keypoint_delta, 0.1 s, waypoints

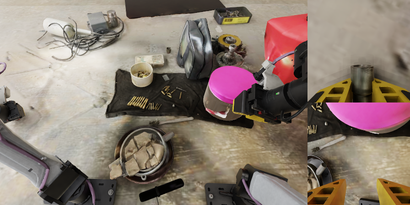R 234 386 255, -30 90 32, 92 36 -16, 37. L -543 536 353, -22 87 44, 90 0 44, 20. Camera 548, -2 80 60, 100 2 0

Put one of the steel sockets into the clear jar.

R507485502513499519523497513 L499499500483501491519501509
